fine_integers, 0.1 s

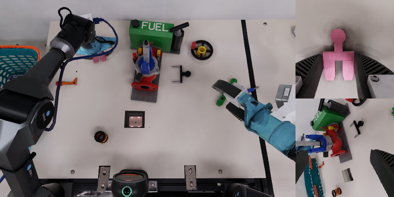R 259 -210 200, 68 44 -58, -29 -56 -77, 93. L 485 175 15, 24 5 -97, 23 -97 1, 47. Camera 106 -15 709, 28 1 -96, 0 -100 -1
25919,-21004,20032,-21609,7634,-7239,9349,48546,17528,1510,-30791,-3532,-3818,4679

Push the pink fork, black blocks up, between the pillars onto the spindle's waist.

25907,-21016,20005,-21618,7635,-7240,9366,48587,17357,1691,-30854,-3579,-3821,268
